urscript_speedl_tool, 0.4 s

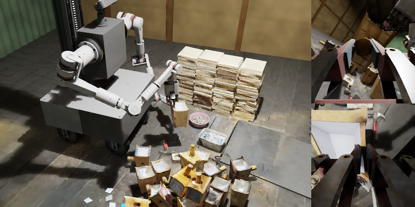R 109 1095 1559, 9 99 6, -99 10 -10, 9. L 142 1166 1667, 32 -34 -88, -83 -55 -9, 27. Camera 1412, 0 56 83, 100 0 0

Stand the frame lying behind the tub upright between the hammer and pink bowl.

speedl(in_tool([0.000, 0.000, -0.008, -0.02, 0.02, -0.02]), a=5) # right
rq_move(255) # right
speedl(in_tool([0.009, 0.002, 0.005, 0.01, 0.02, -0.04]), a=5) # left
rq_move(52) # left
